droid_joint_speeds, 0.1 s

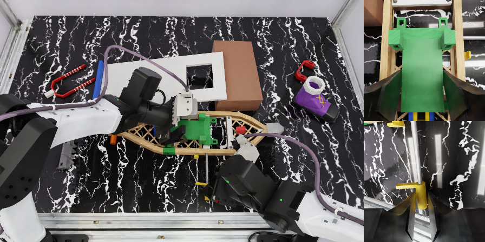R joints 52 64 19 -8 5 62, 141 -95 21, 44 41 -80, -8 -87 -49, 16. L joints -36 112 62 2 43 39, 309 -29 40, 1 -84 -55, -100 2 -4, 58. Camera -10 -11 724, 45 -1 -89, 0 -100 1

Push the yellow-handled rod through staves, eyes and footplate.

[-0.01, -0.02, 0.00, -0.02, 0.00, 0.00, 0.87, -0.01, -0.01, 0.00, -0.01, -0.01, -0.01, 0.48]
